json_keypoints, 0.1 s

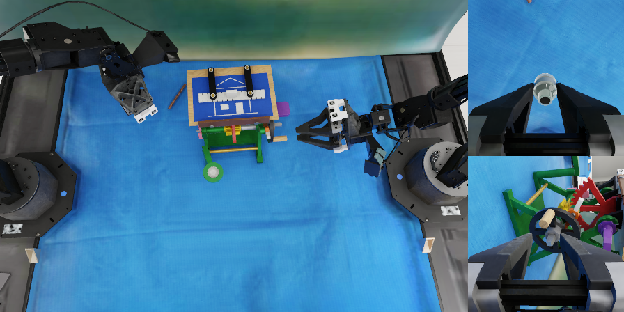R 97 -167 100, -4 96 -29, 12 29 95, 29. L 168 206 128, 3 -2 -100, -82 -57 -1, 23. Camera -207 3 771, 36 -1 -93, -3 -100 0
{"right": {"points": [102.4, -281.2, 134.8, 94.1, -173.7, 76.6, 100.1, -159.3, 123.0]}, "left": {"points": [165.4, 207.7, 247.7, 150.7, 193.5, 127.5, 186.2, 217.9, 128.0]}}

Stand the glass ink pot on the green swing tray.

{"right": {"points": [102.3, -281.2, 134.8, 94.0, -173.9, 76.0, 100.3, -159.1, 123.6]}, "left": {"points": [132.9, 203.2, 252.3, 123.7, 193.4, 132.1, 146.8, 213.4, 132.6]}}
